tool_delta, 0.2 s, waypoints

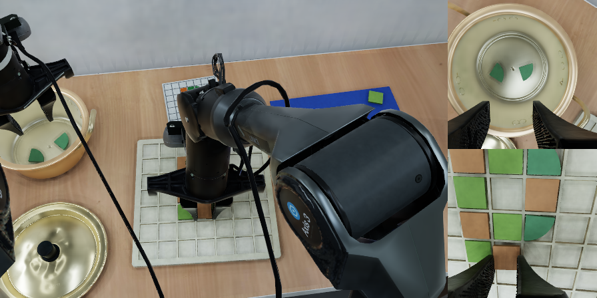R -29 632 271, -6 99 -13, 100 7 6, 24. L -284 537 376, -3 100 9, 83 -3 56, 42. Camera 655, 0 86 52, 100 0 0

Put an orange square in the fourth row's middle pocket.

R503502502500501500494 L500500500500500500501
